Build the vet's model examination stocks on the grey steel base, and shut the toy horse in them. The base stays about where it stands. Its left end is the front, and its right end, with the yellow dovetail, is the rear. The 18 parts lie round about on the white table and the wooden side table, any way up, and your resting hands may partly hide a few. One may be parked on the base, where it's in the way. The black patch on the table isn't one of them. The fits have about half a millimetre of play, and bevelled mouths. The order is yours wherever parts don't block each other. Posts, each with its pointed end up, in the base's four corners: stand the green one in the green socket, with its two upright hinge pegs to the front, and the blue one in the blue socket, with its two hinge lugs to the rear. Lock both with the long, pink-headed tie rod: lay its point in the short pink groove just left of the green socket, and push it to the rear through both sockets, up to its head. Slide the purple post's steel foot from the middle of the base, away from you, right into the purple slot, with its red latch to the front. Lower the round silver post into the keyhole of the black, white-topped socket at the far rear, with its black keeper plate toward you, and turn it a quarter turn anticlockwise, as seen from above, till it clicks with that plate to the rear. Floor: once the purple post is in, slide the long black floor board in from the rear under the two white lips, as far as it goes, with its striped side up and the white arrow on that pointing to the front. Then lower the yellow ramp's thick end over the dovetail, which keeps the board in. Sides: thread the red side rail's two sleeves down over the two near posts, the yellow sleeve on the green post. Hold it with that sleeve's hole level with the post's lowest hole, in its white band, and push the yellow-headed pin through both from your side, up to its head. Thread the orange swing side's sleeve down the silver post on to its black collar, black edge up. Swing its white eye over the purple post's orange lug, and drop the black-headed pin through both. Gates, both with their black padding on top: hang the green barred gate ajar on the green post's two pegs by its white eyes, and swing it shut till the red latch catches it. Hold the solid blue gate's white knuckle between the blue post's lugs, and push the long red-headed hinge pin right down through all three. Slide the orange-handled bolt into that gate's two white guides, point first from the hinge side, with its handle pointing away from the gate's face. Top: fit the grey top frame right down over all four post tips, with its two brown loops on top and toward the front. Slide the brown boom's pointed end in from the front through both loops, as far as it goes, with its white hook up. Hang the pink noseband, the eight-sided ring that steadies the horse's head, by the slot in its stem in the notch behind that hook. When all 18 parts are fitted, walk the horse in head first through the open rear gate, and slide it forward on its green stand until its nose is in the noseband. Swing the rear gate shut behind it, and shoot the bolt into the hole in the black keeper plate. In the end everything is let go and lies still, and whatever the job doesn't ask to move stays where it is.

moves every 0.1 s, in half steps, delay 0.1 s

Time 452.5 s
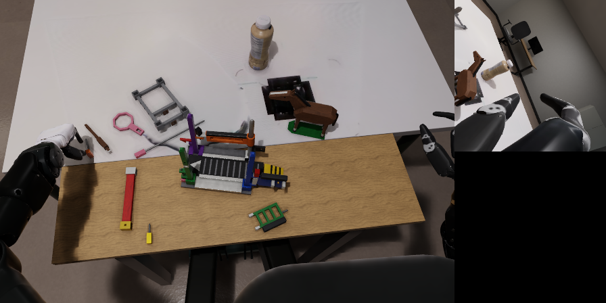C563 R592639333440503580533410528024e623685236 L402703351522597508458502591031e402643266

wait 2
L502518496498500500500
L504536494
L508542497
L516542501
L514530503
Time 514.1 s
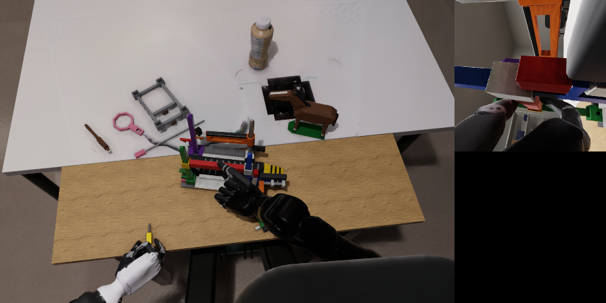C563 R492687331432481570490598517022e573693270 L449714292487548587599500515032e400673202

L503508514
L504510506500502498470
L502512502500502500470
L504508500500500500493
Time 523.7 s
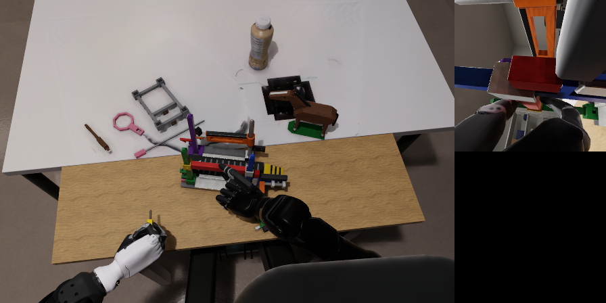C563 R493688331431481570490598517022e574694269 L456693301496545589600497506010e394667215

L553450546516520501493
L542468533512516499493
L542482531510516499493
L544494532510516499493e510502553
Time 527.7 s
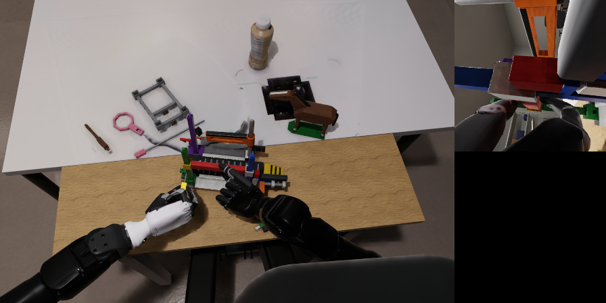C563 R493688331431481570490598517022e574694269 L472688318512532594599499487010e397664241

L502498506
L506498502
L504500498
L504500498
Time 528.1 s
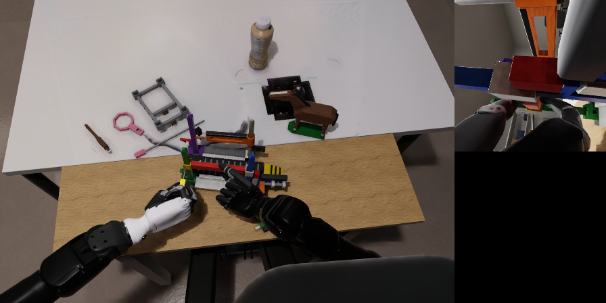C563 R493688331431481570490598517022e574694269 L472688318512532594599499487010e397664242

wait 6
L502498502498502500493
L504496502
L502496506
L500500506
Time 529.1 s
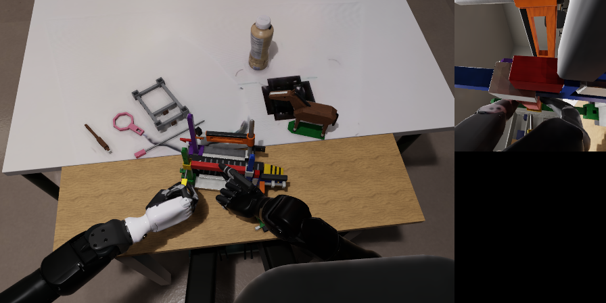C563 R493688331431481570490598517022e574694269 L473687319514532594599498486010e398664243

L499502508
L500502506
L500502506
L502502506
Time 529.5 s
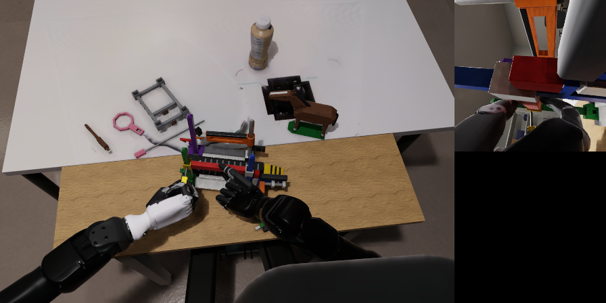C563 R493688331432481571490598517022e574694269 L473687320514532594599498486010e398663244

L500502506e499492510
L500504506e499490510
L498502504
L496500504
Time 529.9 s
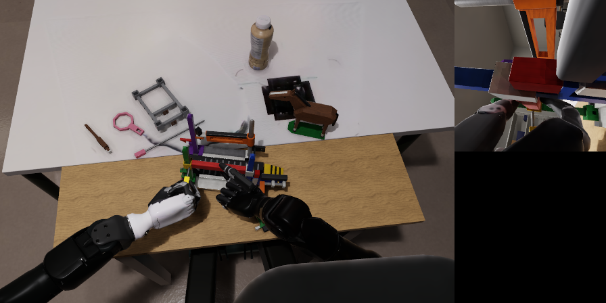C563 R493688331432481571490598517022e574694269 L474688320515533593599498485010e398663245

L496498506
L495498510
L497500512
L497500514
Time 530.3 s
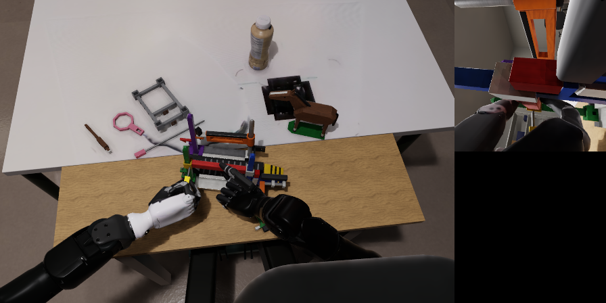C563 R493688331432481571490598517022e574694269 L474688320515533593599498484010e398663245

L500500500500500500493
L500500500
hold
hold
R498498500
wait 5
L496498502
L492498501500498500493
L494498506
L495498508
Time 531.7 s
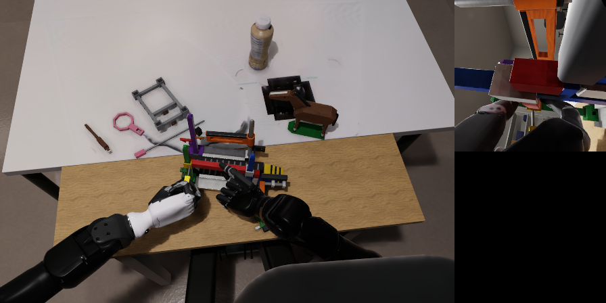C563 R493688331432481571491598517022e574694269 L474688321515534593599498484010e398663246

L497498512
L495498514
L495498516
L500500500500500500493
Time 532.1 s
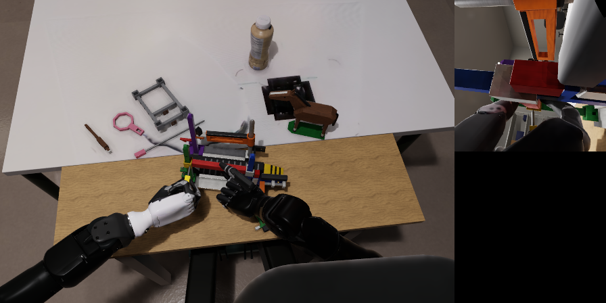C563 R494688332432481571491598517022e574694269 L474688321516534593599498484010e398663246

L500500500
hold
hold
R498500502
R496500502
R498500502
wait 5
L496498502
L492494501502498502493
L494496504
L497496508
L497496510
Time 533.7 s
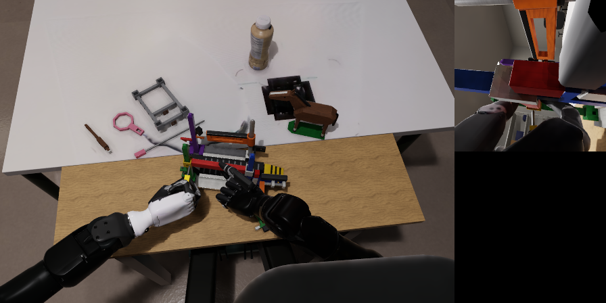C563 R493688332432481571491598517022e574694270 L474688321516534593599498484010e398663246

L497496512
L500500500500500500493
hold
hold
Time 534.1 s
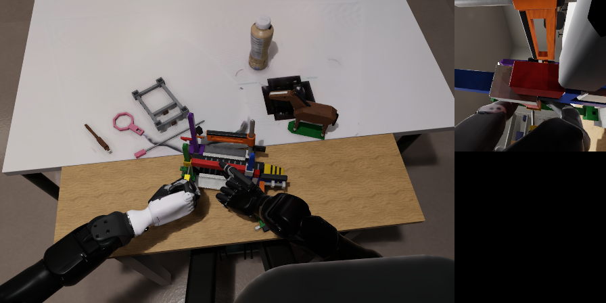C563 R493687332432481571491598517022e574693270 L474688321515534593599498484010e398663246

hold
R500498500
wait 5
L496498500
L494496500502496500493
L496496502
L498498504
L497498508
L497498510
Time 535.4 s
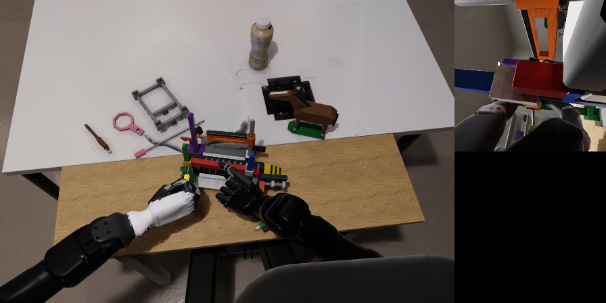C563 R493687332432481571491598517022e574693270 L474688321515533593599498485010e398663246

L497498512
L497498512
L500500500500500500493
hold
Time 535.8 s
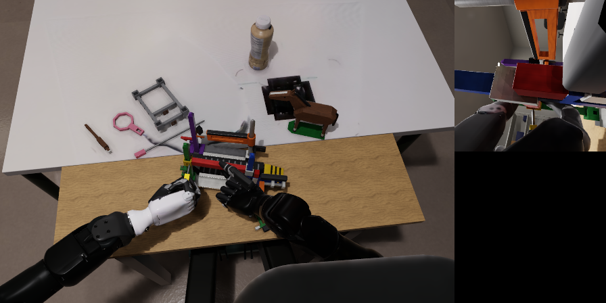C563 R493687332432481571491598517022e574693270 L474688322515533593599498485010e398663246

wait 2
L496498494502502498493
L495496490506504498493
L495496486508508499493
L493498483506508498493
L493500481504508498493
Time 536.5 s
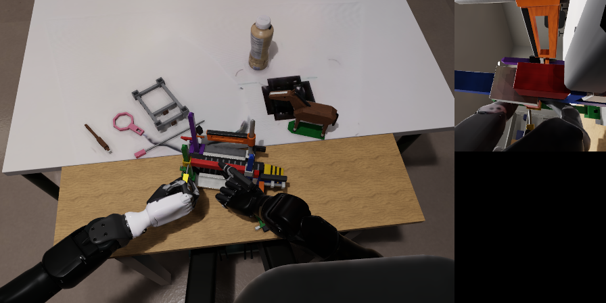C563 R493687332431481570491598517022e574693270 L473686320518527594598497482010e398663244

L496502480504508498493
L499502490
L500504498
L504502504
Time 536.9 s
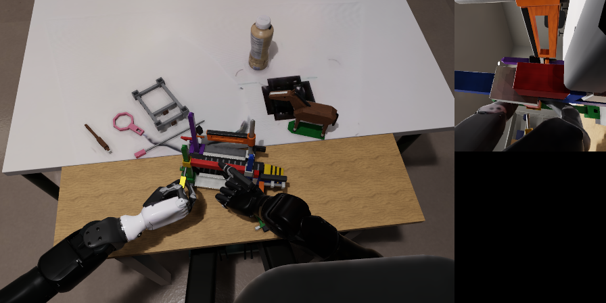C563 R493687332431481570491598517022e574693270 L472686320520526595598497480010e397663243

L508502507
L508500503
L508500497
L507502492
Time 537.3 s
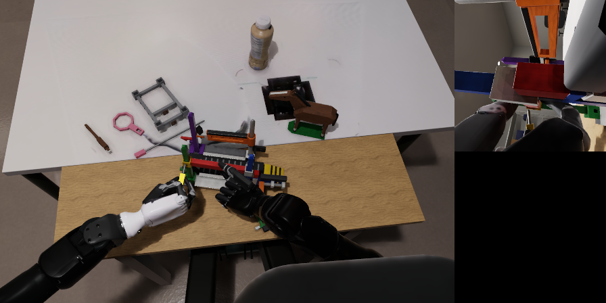C563 R493687332431481570491598517022e574693270 L471686321519525595598497481010e397663244

L507502492
L507504492
L504502494
L502502496
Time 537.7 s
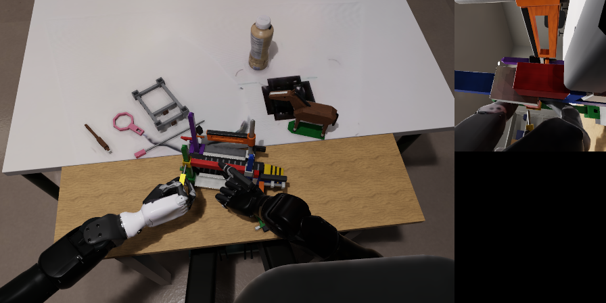C563 R493687332431481570491598517022e574693270 L472686321520525595598497480010e397663244

hold
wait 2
L500502494
L499502488
L499504488
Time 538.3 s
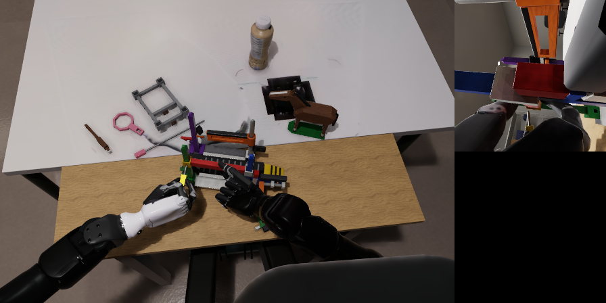C563 R493687332431481570491598517022e574693270 L473686319522526594598496479010e397663243

L499504488
L495502488
L495500490
L496500500
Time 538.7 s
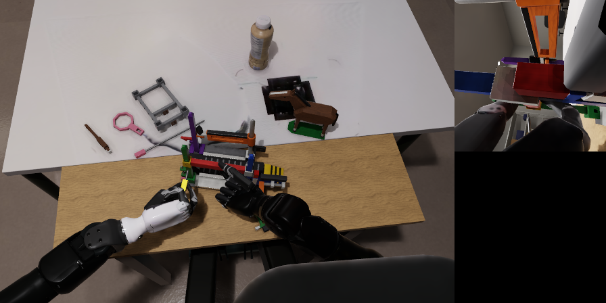C563 R493687332431481570491598517022e574693270 L473687317522527594598496478010e397663242

L499500508
L499498512
L501498514
L501498510
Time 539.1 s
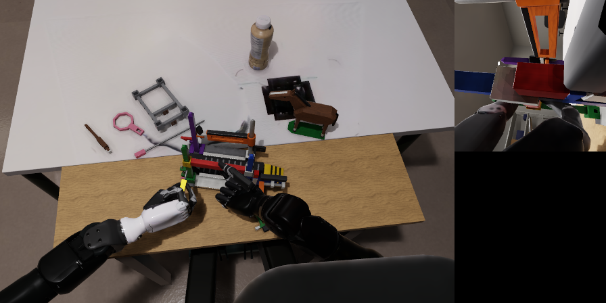C563 R493687332431481570491598517022e574693270 L472687319521526594598497479010e397663242

L502498506
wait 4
L498496494
L497496490
L495496488
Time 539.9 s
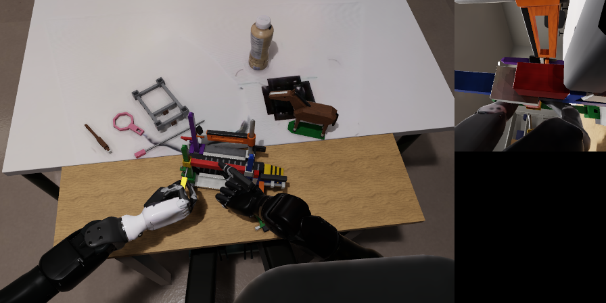C563 R493687332431481570491598517021e574693270 L473687318522526594598497478010e397663243

L494498496
L496498506
L497498512
L499498514
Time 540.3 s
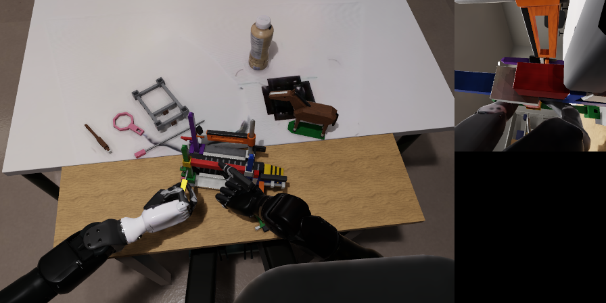C563 R493687332431481570491598517021e574693270 L472687319521526594598497479010e397663243

L499498510
hold
hold
hold
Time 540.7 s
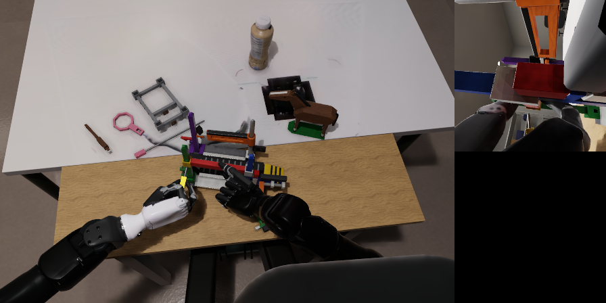C563 R493687332431481570491598517021e574693270 L472686320521526594598497479010e397663243

L500500500502500498493
L500500502
L500500504
L500500506
L500500506
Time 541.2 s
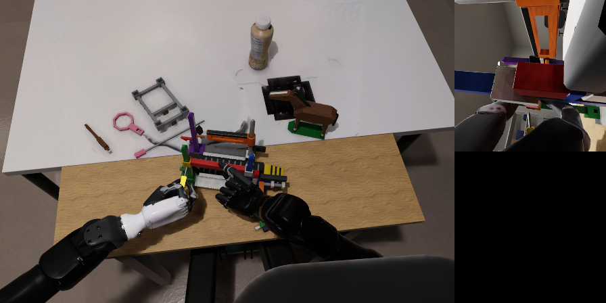C563 R493687332431481570491598517021e574693270 L472687320521526594598497479010e397663243

L502498506
L501498508
L501498508
L502502506
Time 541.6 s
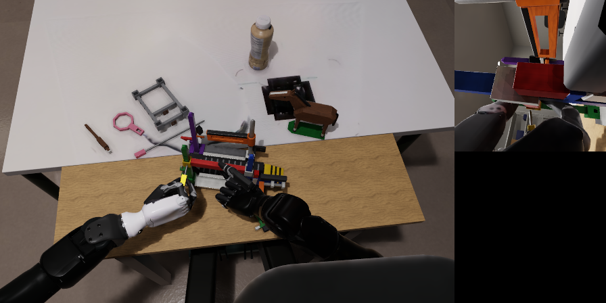C563 R493687332431481570491598517021e574693270 L472687321521526594598497479010e398663244

L502504504
L500504504
hold
L500502506
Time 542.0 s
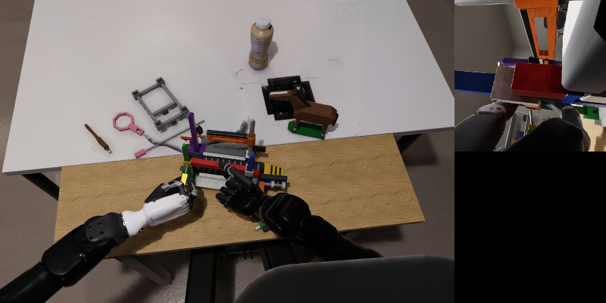C563 R493687332432481571491598517021e574693270 L473687322521526594598496479010e398664245

L499500508
L499500510
L501500510
L500500500
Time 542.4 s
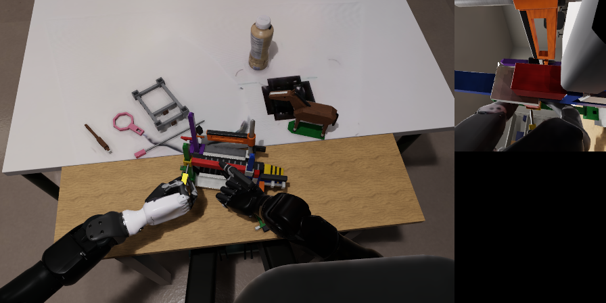C563 R493687332432481571491598517021e574693270 L473688322522526594597496478010e399664245

L500500500500500500493
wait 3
R498498498
R498496498
R498496498
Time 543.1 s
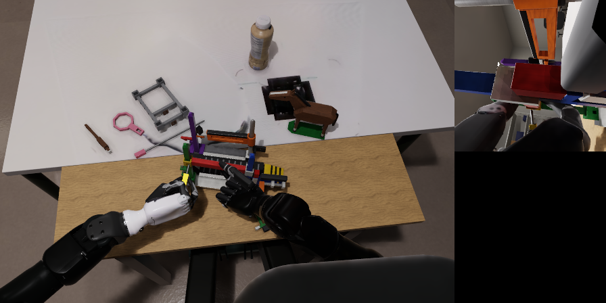C563 R493687332432482571491598517021e574693270 L473688322523526594597496477010e399664245

R498496498
R498496500
R498496500
hold
L496498502500498500493
L494498502502496500493
L498498506
L499498508
L497498512
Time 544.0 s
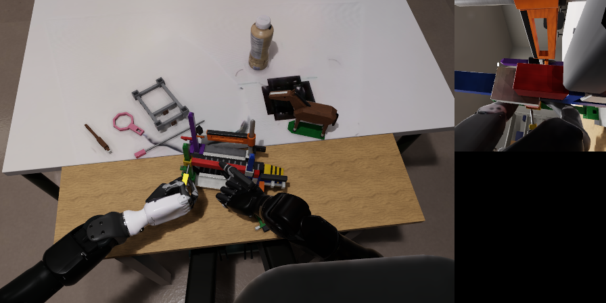C563 R493687332432482571491598517021e574693270 L473688322522526594597496478010e399664245

L497498514
L500500500500500500493
hold
hold
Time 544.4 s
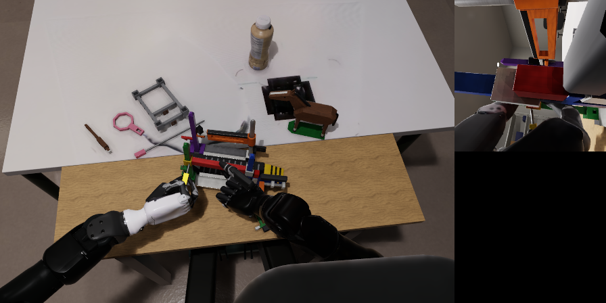C563 R493687332432482571491598517021e574693270 L473688322522526594597497478010e399664245

hold
hold
R498500502
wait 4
L498498500
L498498500500496498493
L500498504
L500498506
L499500510
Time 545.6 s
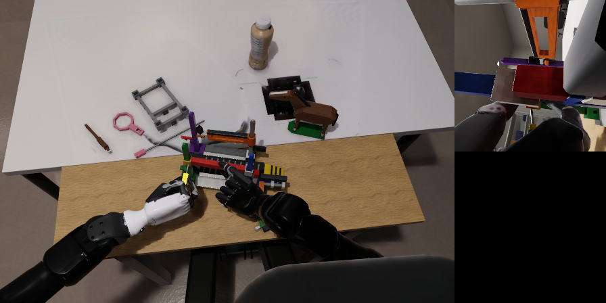C563 R493687332432482571491598517021e574693270 L473688322521525594598496479010e399664245

L499500512
L499500512
L500500500500500500493
hold
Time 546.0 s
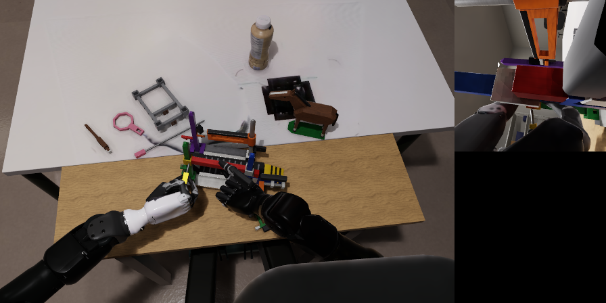C563 R493687333432481571491598517021e574693270 L473688323522525594598496478010e399664245

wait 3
L498500500
L498500504
L500498506
L499498508
L499500510
L500500500
hold
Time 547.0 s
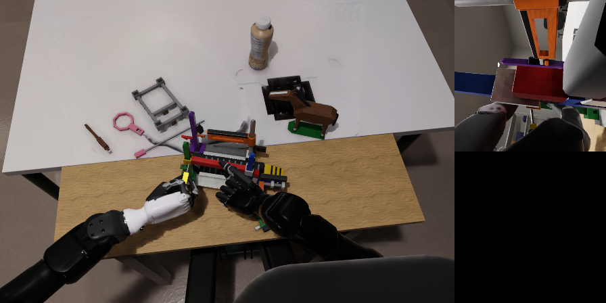C563 R493687333432481571491598517021e574693270 L473688323522525594598496478010e399664245

hold
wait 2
L498500498
R500500502 L498500496
L498502496
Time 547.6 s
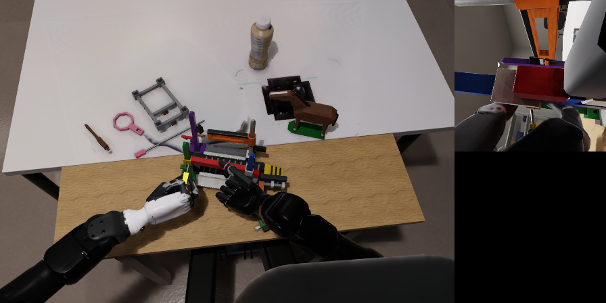C563 R493687332432481571491598517021e574693270 L473688322522525594598496479010e399664245

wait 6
L501500492
L499500486
L497502488
L498502494
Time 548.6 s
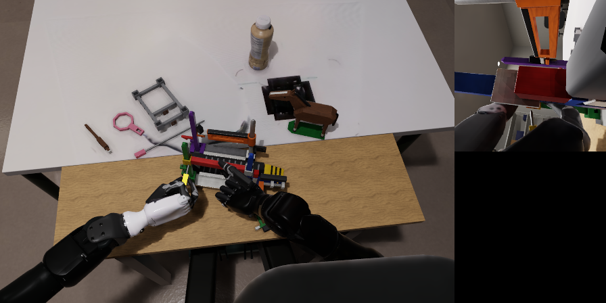C563 R493687332432481571491598517021e574693270 L473688321522525594598496479010e399664244

hold
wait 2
L498496494502502500493
L497492490504504500493
L497494492
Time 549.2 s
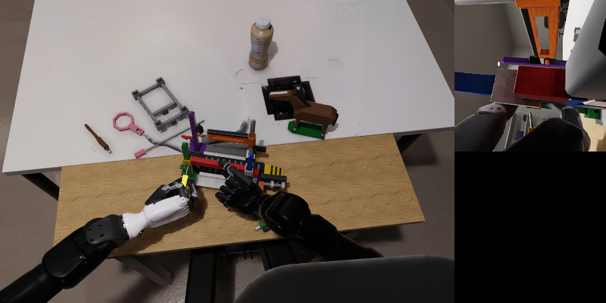C563 R493687332432481571491598517021e574693270 L472687320522524595597496478010e398664243

L497494492504502500493
L497492490506502500493
L497494492
L500498500
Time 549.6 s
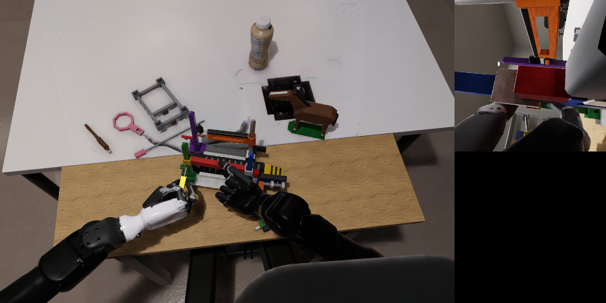C563 R493687332432481571491598517021e574693270 L472686319523521595597497477010e397663242

L502500506
L503500510e510514503
L503500512e510514503
L505502508
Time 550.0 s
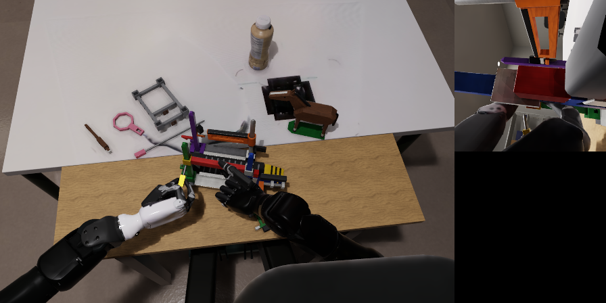C563 R493687332432481571491598517021e574693270 L472685321523520595597497477010e398664242

L504504502
hold
hold
hold
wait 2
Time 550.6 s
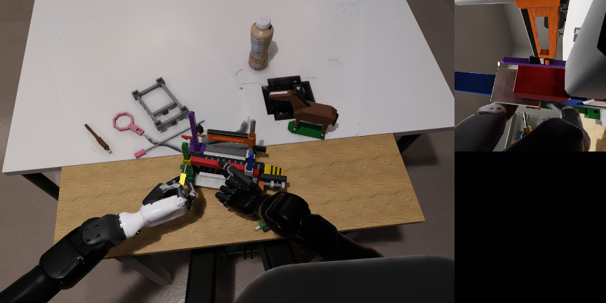C563 R493687332432481571491598517021e574693270 L472685321523521595597497477010e398665242

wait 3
L498502494
L497502488
L493504485498502500493
L495502488
L496500500
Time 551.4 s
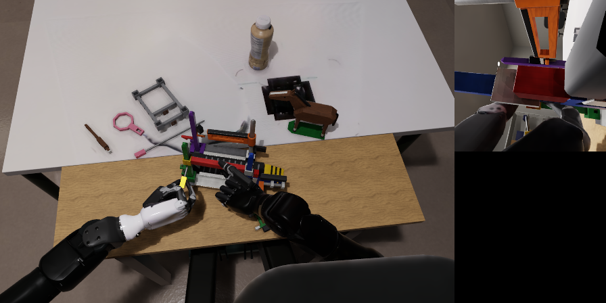C563 R493687332432481571491598517021e574693270 L472686319524522595597497476010e398665242

L500498506
L501496510
L501496512
L503496508e506510502
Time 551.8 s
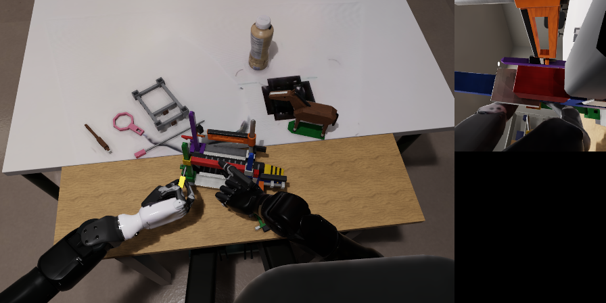C563 R493687332432481571491598517021e574693270 L472686320524522595597497476010e398665242

L502498502e504510498
hold
hold
hold
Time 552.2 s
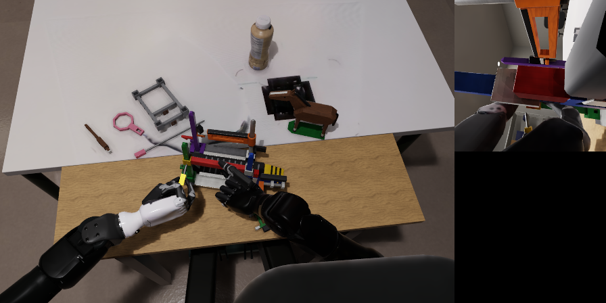C563 R493687332432481571491598517021e574693270 L472686321524522595597497476010e399666242

hold
L502500500
hold
L502500504
L502500506
L504500506
L503498508
L501500508
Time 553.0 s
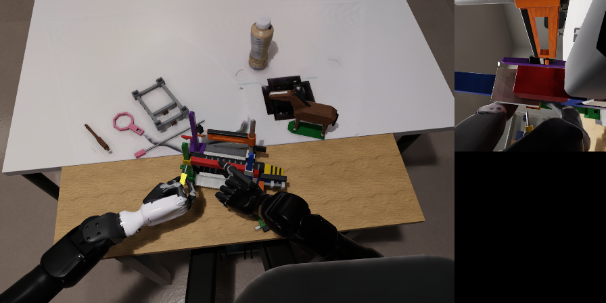C563 R493687332432481571491598517021e574693270 L472686322524522595597497476010e399666243

L501500508
L502504506
L502506504
L500504502
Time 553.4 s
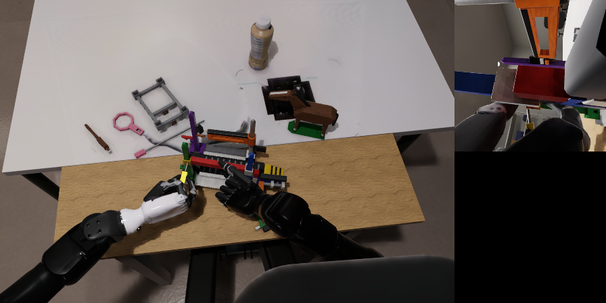C563 R493687333432481571491598517021e574693270 L472687323524522595597497476010e400666244

hold
L500500506
L501500508
L501500510
